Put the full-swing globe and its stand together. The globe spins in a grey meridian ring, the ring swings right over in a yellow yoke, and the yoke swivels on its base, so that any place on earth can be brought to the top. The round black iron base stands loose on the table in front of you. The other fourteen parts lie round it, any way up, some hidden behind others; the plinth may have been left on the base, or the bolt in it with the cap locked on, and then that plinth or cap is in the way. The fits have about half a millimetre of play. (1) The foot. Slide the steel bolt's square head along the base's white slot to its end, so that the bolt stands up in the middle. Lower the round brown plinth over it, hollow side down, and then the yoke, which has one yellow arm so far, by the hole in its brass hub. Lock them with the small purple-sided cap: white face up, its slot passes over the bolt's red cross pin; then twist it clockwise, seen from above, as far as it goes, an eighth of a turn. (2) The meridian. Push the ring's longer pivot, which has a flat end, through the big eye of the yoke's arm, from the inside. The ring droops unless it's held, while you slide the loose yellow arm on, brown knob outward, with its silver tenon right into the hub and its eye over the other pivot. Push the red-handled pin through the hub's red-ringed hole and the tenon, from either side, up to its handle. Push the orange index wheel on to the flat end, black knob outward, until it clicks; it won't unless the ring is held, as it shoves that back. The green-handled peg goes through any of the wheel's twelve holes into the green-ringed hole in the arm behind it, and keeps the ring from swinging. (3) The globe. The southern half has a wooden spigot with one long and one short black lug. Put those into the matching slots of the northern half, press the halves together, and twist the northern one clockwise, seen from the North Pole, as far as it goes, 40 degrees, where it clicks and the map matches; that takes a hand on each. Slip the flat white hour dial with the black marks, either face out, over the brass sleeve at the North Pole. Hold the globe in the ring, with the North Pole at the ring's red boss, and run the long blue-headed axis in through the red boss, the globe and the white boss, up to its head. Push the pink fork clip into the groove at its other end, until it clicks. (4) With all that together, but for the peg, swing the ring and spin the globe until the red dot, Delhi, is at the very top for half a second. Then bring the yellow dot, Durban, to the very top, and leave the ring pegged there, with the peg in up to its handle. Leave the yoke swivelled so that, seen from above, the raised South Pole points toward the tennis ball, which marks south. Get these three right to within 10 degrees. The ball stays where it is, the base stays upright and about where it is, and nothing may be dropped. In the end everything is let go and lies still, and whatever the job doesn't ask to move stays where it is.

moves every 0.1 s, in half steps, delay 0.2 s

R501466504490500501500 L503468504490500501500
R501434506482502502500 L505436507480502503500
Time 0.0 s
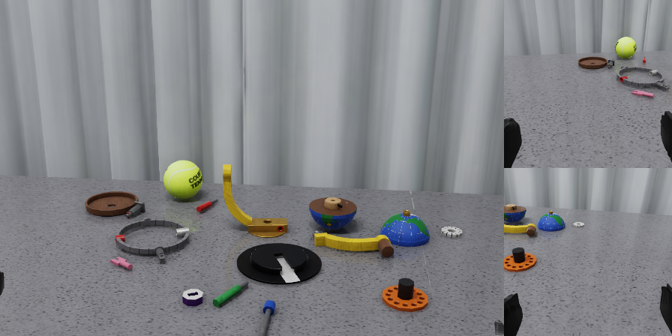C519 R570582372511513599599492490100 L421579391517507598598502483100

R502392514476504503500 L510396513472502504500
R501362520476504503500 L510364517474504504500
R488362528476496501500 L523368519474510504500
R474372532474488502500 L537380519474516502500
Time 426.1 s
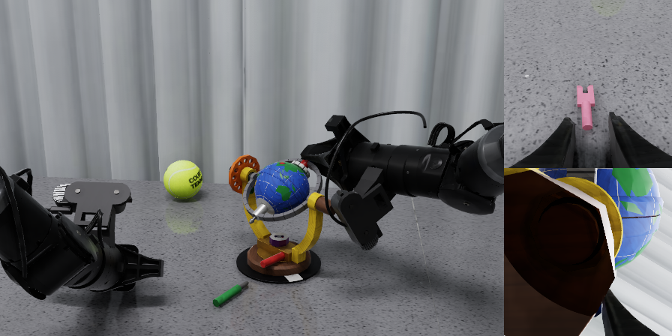C519 R519562448435514575452416474013 L455598431507551586600500492024

L495498519504496497500
L494498515
L496500513
L496502513
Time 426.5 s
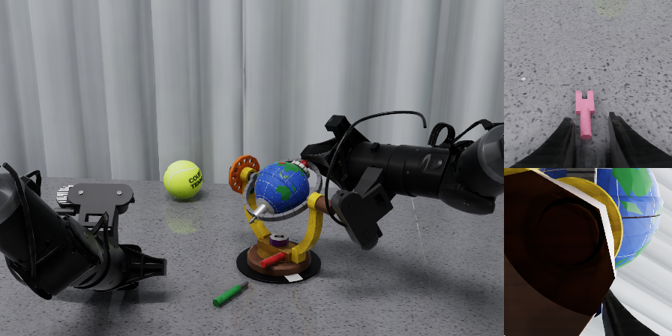C519 R519562448435514575452416474013 L455599433506551586600499494024

L495502511
L495502505
L494502503
L494502501
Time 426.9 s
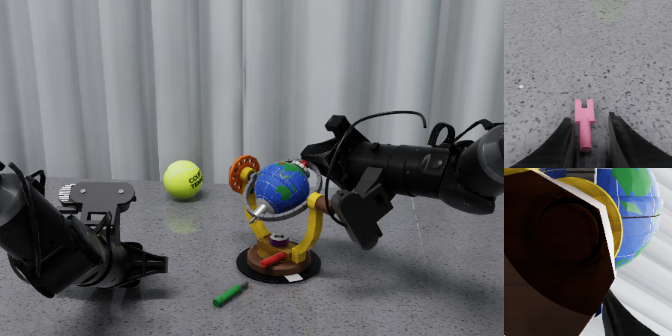C519 R519562448435514575452416474013 L456599435506550586600499494024

L494502501
L494502501500496498493
L494502501500496500493
L494502499
L494502499
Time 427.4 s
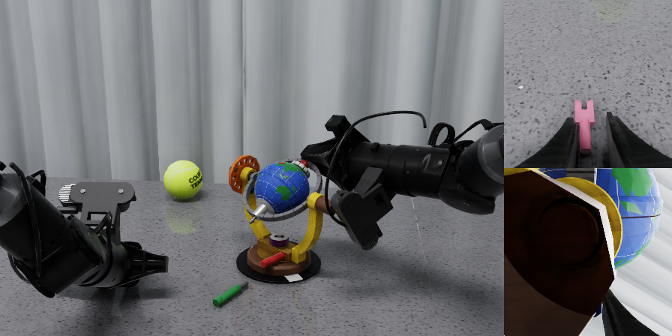C519 R519562448435514575452416474013 L456599435506550587600498494019

L496502499
L496502499
L498502498500500500490
L498502498500500500490
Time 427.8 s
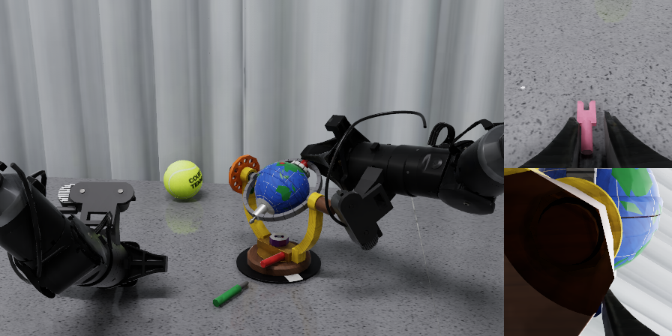C519 R519562448435514575452416474013 L455599435505550587600498495017

hold
hold
hold
hold
